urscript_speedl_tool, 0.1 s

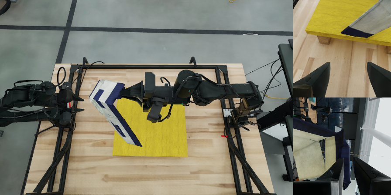R -72 520 248, -100 -6 0, 6 -100 -6, 12. L -305 812 329, 74 66 12, 16 0 -99, 44. Camera 1041, 0 91 41, 100 0 0

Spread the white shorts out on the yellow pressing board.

speedl(in_tool([-0.002, -0.016, 0.058, -0.09, -0.03, -0.03]), a=5) # right
rq_move(255) # right
speedl(in_tool([0.000, 0.000, 0.000, 0.00, 0.00, 0.00]), a=5) # left
rq_move(115) # left
